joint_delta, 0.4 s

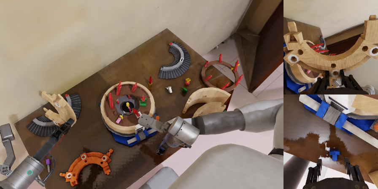R joints 8 51 -51 -126 108 49 -72, 245 -159 58, 17 8 -98, 33 -95 -2, 50. L joints -21 52 29 -98 -119 44 -5, 454 74 293, 36 -91 -19, -25 -30 92, 22. Camera 130 48 901, 37 -31 -88, -65 -76 0

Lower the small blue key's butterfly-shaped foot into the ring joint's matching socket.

R534514457503506478505499 L417467600454404524802487
